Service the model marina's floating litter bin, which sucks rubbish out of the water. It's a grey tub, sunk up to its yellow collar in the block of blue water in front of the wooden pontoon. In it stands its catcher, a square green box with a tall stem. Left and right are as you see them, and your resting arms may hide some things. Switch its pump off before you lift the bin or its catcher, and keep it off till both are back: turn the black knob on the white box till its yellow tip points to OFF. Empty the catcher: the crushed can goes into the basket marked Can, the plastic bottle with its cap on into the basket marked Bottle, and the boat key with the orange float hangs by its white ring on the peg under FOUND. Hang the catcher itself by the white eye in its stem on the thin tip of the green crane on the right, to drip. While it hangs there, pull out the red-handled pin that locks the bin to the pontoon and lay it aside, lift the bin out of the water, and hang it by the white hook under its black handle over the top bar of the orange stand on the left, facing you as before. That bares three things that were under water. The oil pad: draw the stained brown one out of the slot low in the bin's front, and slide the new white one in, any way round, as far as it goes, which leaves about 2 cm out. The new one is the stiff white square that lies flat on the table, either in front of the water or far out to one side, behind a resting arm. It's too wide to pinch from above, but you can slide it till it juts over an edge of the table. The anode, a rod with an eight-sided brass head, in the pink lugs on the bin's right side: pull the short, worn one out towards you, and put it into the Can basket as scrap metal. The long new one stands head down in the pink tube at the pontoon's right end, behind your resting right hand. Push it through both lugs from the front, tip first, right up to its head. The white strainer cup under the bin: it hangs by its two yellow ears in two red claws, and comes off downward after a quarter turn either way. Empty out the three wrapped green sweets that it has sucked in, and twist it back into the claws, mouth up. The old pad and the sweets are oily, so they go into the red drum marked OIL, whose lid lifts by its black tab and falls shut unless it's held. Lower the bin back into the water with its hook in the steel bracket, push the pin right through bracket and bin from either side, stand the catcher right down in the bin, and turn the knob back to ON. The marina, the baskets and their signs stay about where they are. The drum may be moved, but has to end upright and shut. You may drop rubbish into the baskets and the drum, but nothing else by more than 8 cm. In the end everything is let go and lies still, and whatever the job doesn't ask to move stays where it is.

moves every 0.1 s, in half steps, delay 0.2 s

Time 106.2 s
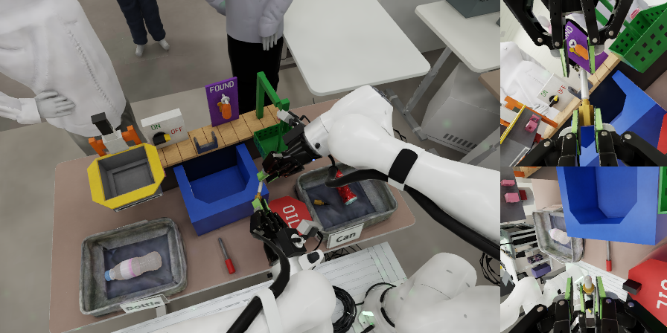C560 R514677344432571482569570517030e628618260 L506687330463505593565573522018e441620222

R587544553492550458505 L422492488482464532490
R587556557493552454507 L415492490482462532490
R586550561495552455500 L415494492480464532490
R586548561493554454506 L409496496477464529490
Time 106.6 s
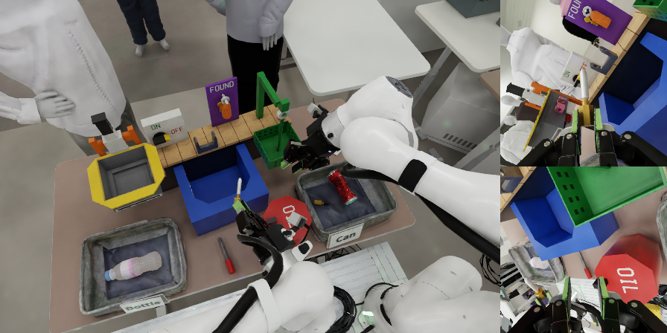C560 R532685356451587497587548486036e627618256 L489685328440504580540588526018e442620223

R587548559493554454500 L406494500478462527490
R586548561492550458506 L406498508477464522490
R586548563491548460500 L407502510476466518490
R578550567491540466505 L407500512477468516490
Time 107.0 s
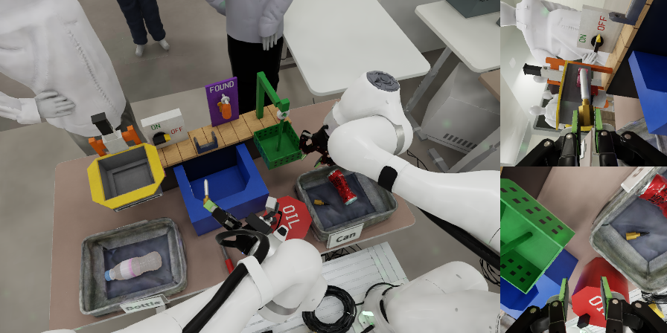C560 R548694367479598505585521452042e620617259 L471684327422502562517597518018e442621226

R569552570491534472500 L407498512477468516490
R562556574491526483500 L435502510482476511490
R556558579490518491500 L458502508490484507490
R544562584491508502500 L485498500494494505490
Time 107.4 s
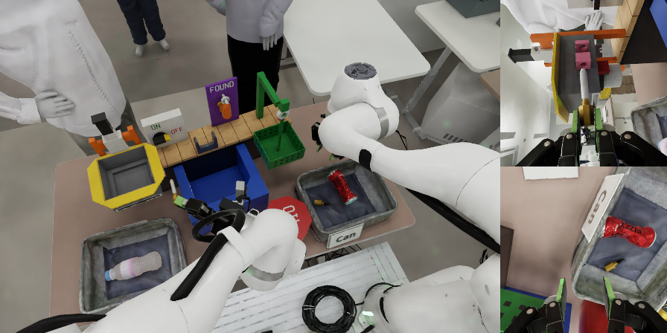C560 R566707382503600499568497427047e612617275 L450685330408501540502600502018e442622230

R538564584491500508500 L496498499
R530564584491496516500
R528562588491494518500
R527562587490494520500
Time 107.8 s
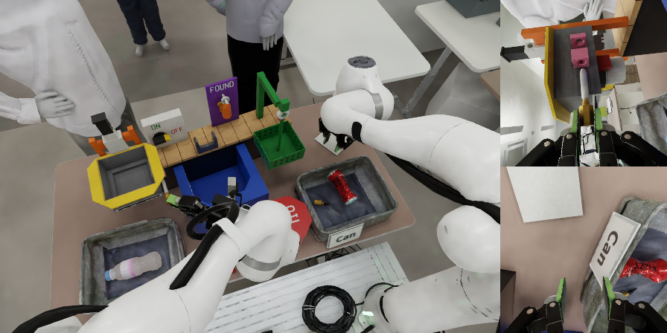C560 R574721400497600491567495426047e608621295 L448685330407500537500600500018e443622232

R525564586491494518500
R519546564494496515500
R512528543495496509500
R504504514
